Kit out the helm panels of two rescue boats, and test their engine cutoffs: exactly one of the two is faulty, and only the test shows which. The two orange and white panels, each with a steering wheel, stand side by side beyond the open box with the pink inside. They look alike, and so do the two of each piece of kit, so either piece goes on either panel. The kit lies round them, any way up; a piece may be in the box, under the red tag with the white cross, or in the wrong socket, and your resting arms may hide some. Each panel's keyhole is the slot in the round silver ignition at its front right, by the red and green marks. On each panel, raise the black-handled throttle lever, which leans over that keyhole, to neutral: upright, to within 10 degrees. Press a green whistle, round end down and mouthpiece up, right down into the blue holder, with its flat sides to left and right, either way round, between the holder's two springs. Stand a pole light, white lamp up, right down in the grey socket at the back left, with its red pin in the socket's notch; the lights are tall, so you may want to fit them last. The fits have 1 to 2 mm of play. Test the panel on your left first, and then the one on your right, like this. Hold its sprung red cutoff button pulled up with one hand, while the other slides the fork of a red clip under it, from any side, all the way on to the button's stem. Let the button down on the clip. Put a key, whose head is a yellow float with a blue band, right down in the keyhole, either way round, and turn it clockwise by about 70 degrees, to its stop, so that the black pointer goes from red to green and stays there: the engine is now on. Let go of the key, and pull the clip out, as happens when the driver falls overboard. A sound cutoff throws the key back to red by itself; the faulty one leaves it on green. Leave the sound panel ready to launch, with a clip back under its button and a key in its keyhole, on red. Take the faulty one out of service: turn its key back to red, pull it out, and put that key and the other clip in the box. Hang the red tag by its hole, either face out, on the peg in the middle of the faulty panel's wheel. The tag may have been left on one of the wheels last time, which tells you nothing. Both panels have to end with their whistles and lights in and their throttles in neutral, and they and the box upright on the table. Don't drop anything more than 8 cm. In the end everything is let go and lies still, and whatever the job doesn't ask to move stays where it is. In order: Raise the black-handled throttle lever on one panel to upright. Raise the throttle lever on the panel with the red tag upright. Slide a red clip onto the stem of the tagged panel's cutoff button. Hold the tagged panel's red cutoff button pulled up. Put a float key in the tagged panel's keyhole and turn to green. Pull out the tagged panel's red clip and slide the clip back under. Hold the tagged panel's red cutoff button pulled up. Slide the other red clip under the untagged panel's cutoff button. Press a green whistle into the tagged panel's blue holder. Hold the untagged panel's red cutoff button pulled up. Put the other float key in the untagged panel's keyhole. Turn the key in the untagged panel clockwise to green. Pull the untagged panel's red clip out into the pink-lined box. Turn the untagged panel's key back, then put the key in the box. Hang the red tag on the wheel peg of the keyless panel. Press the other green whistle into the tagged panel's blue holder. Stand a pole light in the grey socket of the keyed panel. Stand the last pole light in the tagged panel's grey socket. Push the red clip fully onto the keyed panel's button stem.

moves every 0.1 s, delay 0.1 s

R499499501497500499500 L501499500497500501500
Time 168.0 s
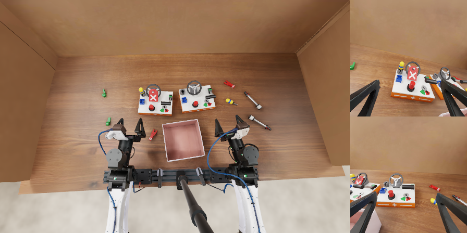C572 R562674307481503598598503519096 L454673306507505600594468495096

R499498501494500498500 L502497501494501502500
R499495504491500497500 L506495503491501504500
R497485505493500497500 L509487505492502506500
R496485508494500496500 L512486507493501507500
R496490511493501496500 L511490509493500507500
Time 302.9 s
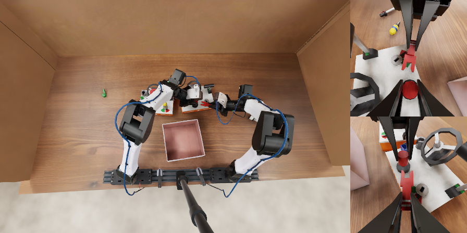C572 R551705336422555529530492595013 L534705338577564495493500400023

R488506494497499502490
R489508493496499501490
R489510492495499501490
R489512491495499501490
R489513491495499501490
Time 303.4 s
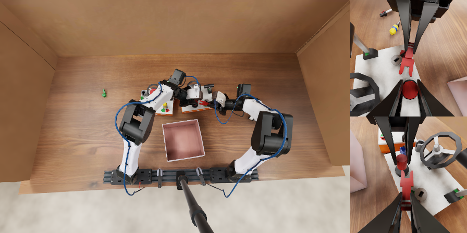C572 R549705338421554530529490595013 L534705338577564495493500400023

R490514489494499501490
R491515487493499501490
R492515487493499501490
R493515487493499501490
R494512490494499501490
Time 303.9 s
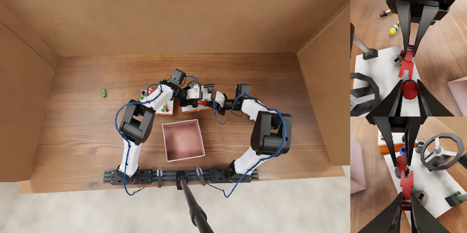C572 R547706337421554529529491595013 L534705338577564495493500400023

R497507494496500501490
R499503497
R499501498
hold
hold
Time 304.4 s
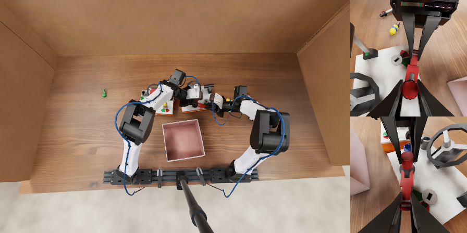C572 R547708335421555527529496596013 L534705338577564495493500400023

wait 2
R499501500
R499502501
R498503501
R498503501
R498502501
R497501501
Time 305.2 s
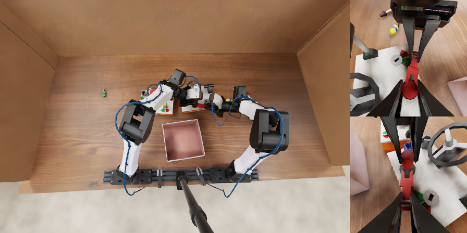C572 R546709336421555526529496596013 L534705338577564495493500400023

R497500501
R497501500
R497501501
R497500501
R495500502
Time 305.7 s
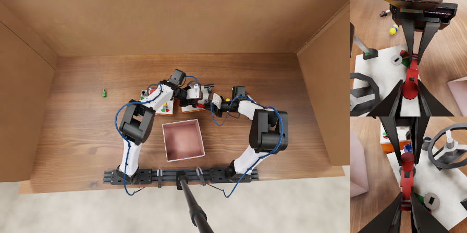C572 R545709336420554526529495596013 L534705338577564495493500400023

R494500502
R493501503
R493501502
R495501502
R495500501
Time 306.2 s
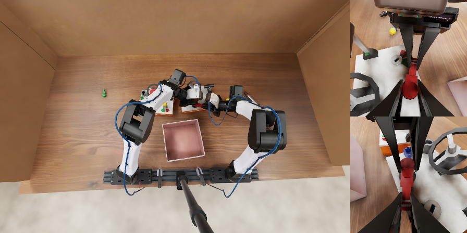C572 R542709337420554527528495596013 L534705338577564495493500400023

R494498501
R495498501
R497498500
R498498500
R498498500
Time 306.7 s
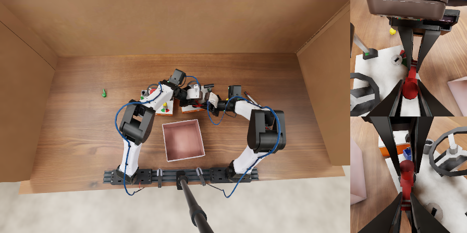C572 R541709337421555526529496596013 L534705338577564495493500400023

R498498500
R497498500
R498498500
R498498500
R498498500
R498498500
R498498500
R498498500
R499498500
R499498500
R499498500
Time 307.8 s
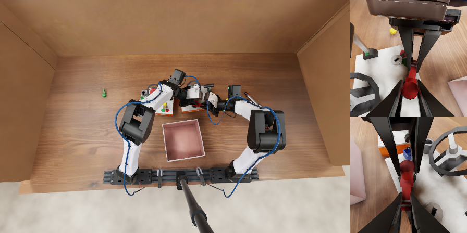C572 R540709337421555527530496595013 L534705339577564495493500400023

R499498500
R499498500
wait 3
L499509497498500501490
L497519493496500502490
L498520494497500501490
L498520494497500501490
L499518495
L499515496498501501490
L499514497
L500512498499501500490
L500511498499501500518
L500511498499501500518
R499500500500500500532 L498498502501500499515
R500501500500500500532 L488502499498497506500
R510490501501502500521 L484512497496496509500
R526481505503505498500 L484519495494496511500
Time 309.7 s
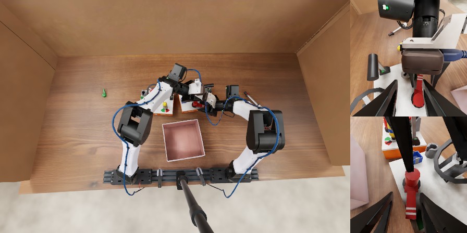C572 R537709336419554524526497596044 L538691341584554497491510401039

R531478507503506495500 L484535493492496513500
R533478509503506493500 L484547493491496514500
R537486514501506486500 L484553493491496514500
R543494518499507479500 L484554493491496514500
R554502525499508474500 L484555493491496514500
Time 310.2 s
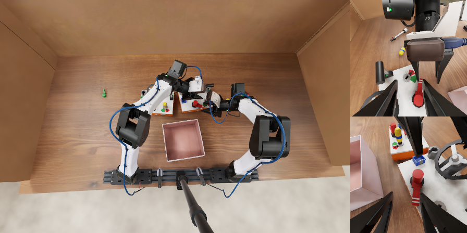C572 R542701332421558520527504596044 L538686341585553497490510401039

R562508528499509471500 L484556492491496515500
R555512525500508476500 L484556492491496515500
R557520522498507477500 L484556492491496515500
R560526519494507477500 L483557492490496515500
R561526519494508478500 L483557492490496515500
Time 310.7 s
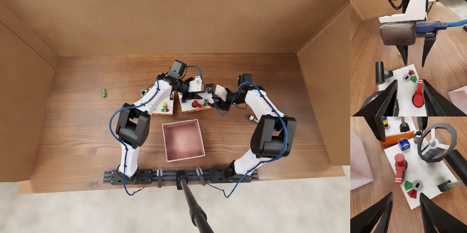C572 R553699339436574521531499595044 L538686341584553497490509401039

R563526521494508476500 L485555494492496514500
R562526519494507476500 L487551495493496513500
R561527517494507477500 L489540496495497511500
R557527514493507478500 L493522499498498507500
R552525510493507480500 L496507501501499503500
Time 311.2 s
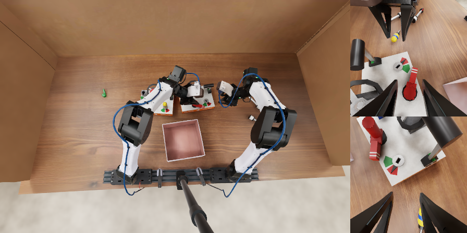C572 R566704346453586519534497594044 L535699338578562494492500400039

R548523509494507481500
R544520507495507483500
R542518506495507485500 L501497501
R538517504495507487500 L501497500
R535518503495507487500 L501497501
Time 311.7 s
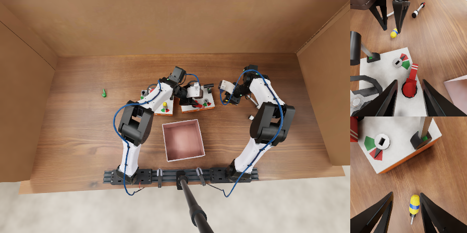C572 R573708349466592517535496594044 L534700338577564494492500400039

R534519503494507486500 L501497501
R532520503494507484500 L501497500
R532520503494508483500 L501497500
R529517502494507486500 L501497500
R525514502495506489500 L501497500
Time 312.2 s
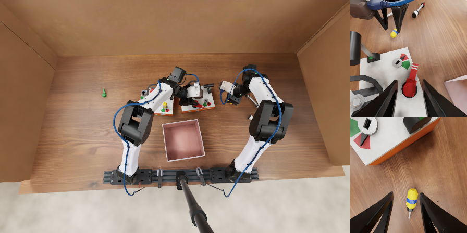C572 R576711350475596514537496593044 L534700338577564494492500400039

R524512502497505491500 L501497500
R523511501497505492500 L500497500
R522511500497505493500 L500498500
R521511501497505493500 L500498500
R519509500497504494500 L500498500
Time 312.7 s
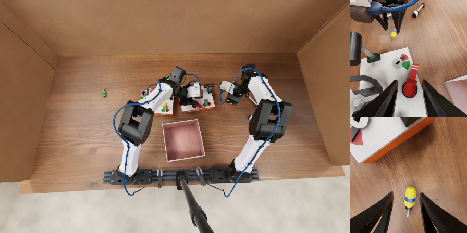C572 R578712350479597513538496592044 L534700338577564495492501400039

R515506500498503495500 L500498500
R512502501500502497500 L500498500
R508500500 L500498500
R504500499
hold
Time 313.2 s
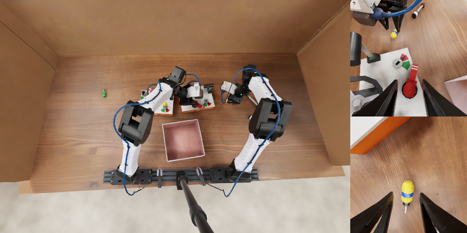C572 R582714350485598511540496592044 L534700338577564494492501400039

hold
hold
R500502500497501495500
R501504499495502490500
R503506500493503485500
R500508500491503482500
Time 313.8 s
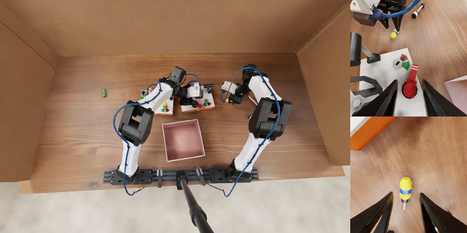C572 R584715350490599509542496591044 L534700338577563494492500400039

R500508500490503480500
R502507501491503479500
R503507501494502484500
R503507502497502488500
R503508501499501493500
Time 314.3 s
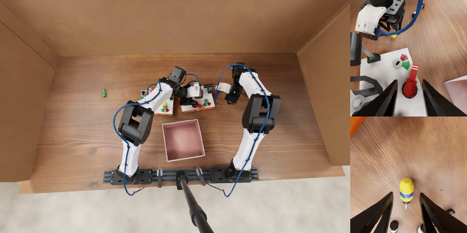C572 R583718350510599497544498590044 L534700338577563494492500400039

R503509501500501495500
R500509500
R499511499
R497510497
R497509495
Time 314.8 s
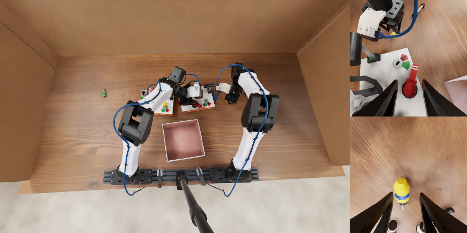C572 R585720351514599497546496589044 L534700338577563494492501400039

R497508495
R497508495
R496508494
R496508494
R496507494497499499460
R496504497498499500460
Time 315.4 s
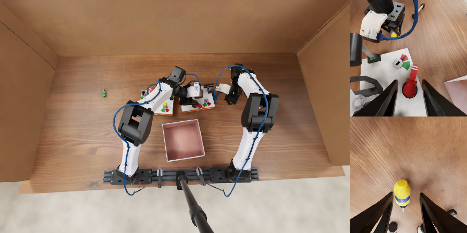C572 R585721350515599496546496589033 L534700338577563494492501400039

R497502499499499500479
R498501499499499500479
R498501499499499501479
R498501499
hold
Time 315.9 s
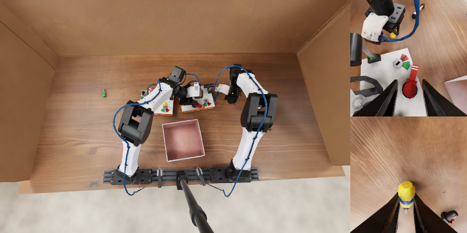C572 R585722350516599496545496589022 L534700338577563494492501400039

R499490505502500501490
R499478510505500500490
R499479508504500501490
R499480508504500501490
R498480507506501503490
R496481508508501505490
R493477507511502508490
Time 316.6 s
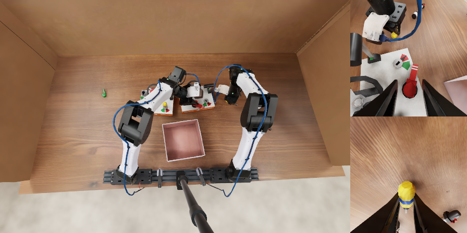C572 R584721349515599494545499589022 L534700338577563494492501400039

R491473505513502511490
R489466505515503513490
R488464506516503514490
R488463506517504515490
R489463505517504516490
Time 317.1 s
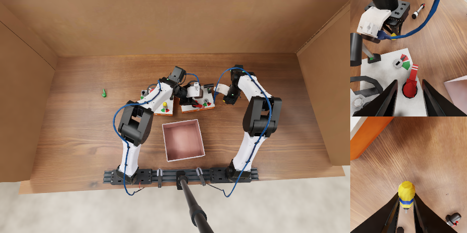C572 R578718348503600504546496589022 L534700338577563494492501400039

R488461504518505518490
R485458505520505520490
R483456505521505522490
R481454504521505523490
R480455503520505523490
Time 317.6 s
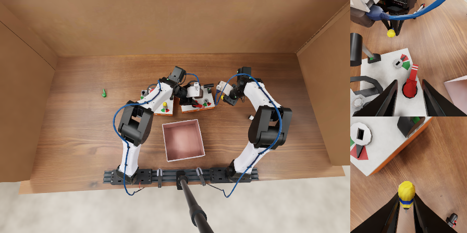C572 R572708348480595526552488584022 L534700338577563494492501400039

R479456502520505524490
R479458502520505524490
R479459500520505524490
R479461499519505524490
R479462498518505525490
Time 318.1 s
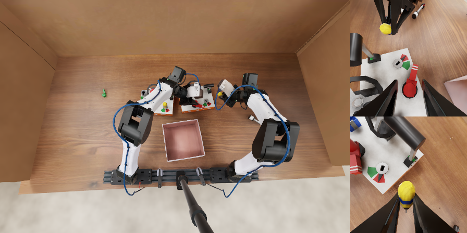C572 R565700349461579547559483579022 L534700338577563494492501400039

R479465497518504525490
R478468496517503525490
R478472494515503525490
R479475493514503525490
R480481492513503525490
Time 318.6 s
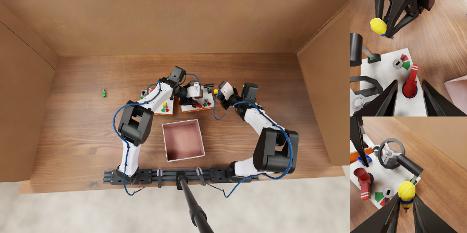C572 R557694349445548568569480569022 L534700338577563494492501400039

R479485491512502525490
R479495491510501525490
R481508491504501523490
R486512491499500519490
R491509494496500514490
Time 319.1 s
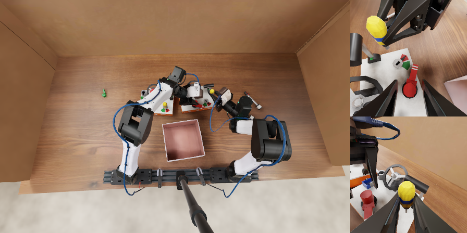C572 R551692348439517577575482564022 L534700338577563494492501400039

R495504497497501509490
R496502498499501506490
R497501499500501505490
R499502500499501503490
R499502500499501502490
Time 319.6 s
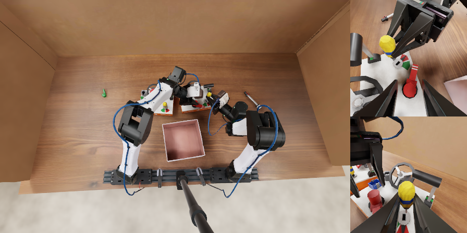C572 R548697346437513576576492564022 L534700338577563494492501400039

R500498501
R501496501
R502494502
R502493502
R502493502
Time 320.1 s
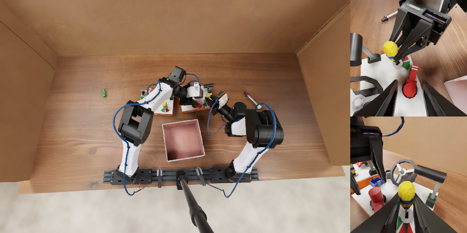C572 R548699346436514576576494565022 L534700338577563494492501400039

R502492502
R502493502
R502494501
R501494501
R501494501
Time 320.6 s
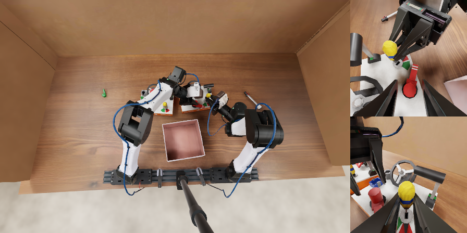C572 R548699346437514576576494564022 L534700338577563494492501400039

R501495501
R501495501
R501496501
R500497500
R501498500
hold
